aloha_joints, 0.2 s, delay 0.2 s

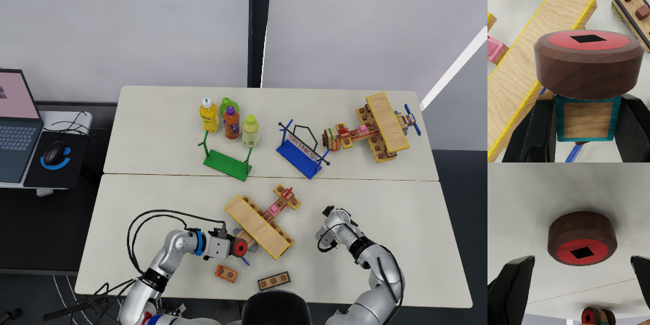R joints -66 -54 75 17 -43 -1 60, 350 -247 35, 37 -33 -87, 67 75 0, 69. L joints -24 68 -17 -16 -24 1 -65, 234 96 126, 9 -77 -63, -93 15 -32, 31. Camera 41 49 1048, 44 2 -90, 2 -100 -2
[-0.424, 1.195, -0.293, -0.287, -0.412, 0.010, -1.131, 0.38, -1.159, -0.940, 1.316, 0.297, -0.756, -0.021, 1.045, 0.85]

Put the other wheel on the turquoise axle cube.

[-0.424, 1.195, -0.293, -0.287, -0.412, 0.010, -1.131, 0.20, -1.147, -0.900, 1.326, 0.397, -0.761, -0.053, 0.978, 0.85]
